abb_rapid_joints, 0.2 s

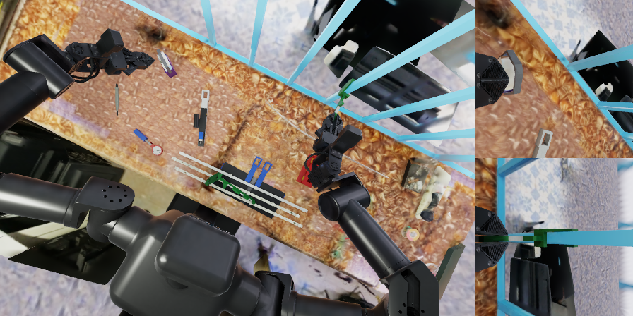R joints 48 -130 -32 -124 -125 -12 -43, 574 -191 195, 80 7 -60, 9 -100 0, 8. L joints -34 112 -51 -110 69 15 -31, 417 472 159, 52 -33 -79, -64 -76 -10, 0. Camera 295 32 996, -1 -1 -100, 52 -86 0
T_ROB_R: MoveAbsJ [48.4,-130.4,-32.1,-124.2,-124.5,-12.3,-42.7], vmax, fine, tool0;
T_ROB_R: g_MoveTo 8.1;
T_ROB_L: MoveAbsJ [-33.9,112.5,-51.0,-110.0,69.2,15.4,-31.4], vmax, fine, tool0;
T_ROB_L: g_MoveTo 0.0;

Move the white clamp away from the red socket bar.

T_ROB_R: MoveAbsJ [47.3,-130.8,-32.8,-123.7,-127.2,-10.3,-42.5], vmax, fine, tool0;
T_ROB_R: g_MoveTo 0.0;
T_ROB_L: MoveAbsJ [-32.8,112.7,-48.1,-112.8,64.6,16.7,-31.7], vmax, fine, tool0;
